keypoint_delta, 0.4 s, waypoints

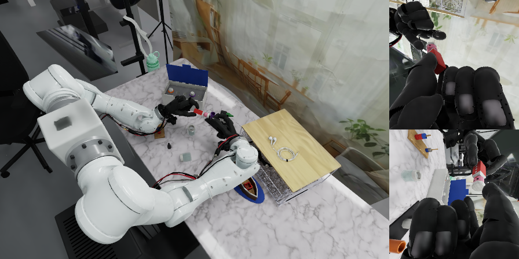R 84 721 597, -71 -43 56, -23 -61 -76, 27, tips 1 -125 193, 18 -151 189, 11 -119 114, 15 -111 103, 21 -115 96. L 7 706 635, 90 18 -41, 41 -66 63, 16, tips -22 142 198, -17 157 198, -11 118 119, -7 114 105, 2 117 92. Camera 964, 0 80 60, 100 0 0

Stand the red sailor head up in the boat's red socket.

R500500500501503503499497497t501500500i500501500r500500500 L500500500494510489507489510t500500500i500500500l500500500
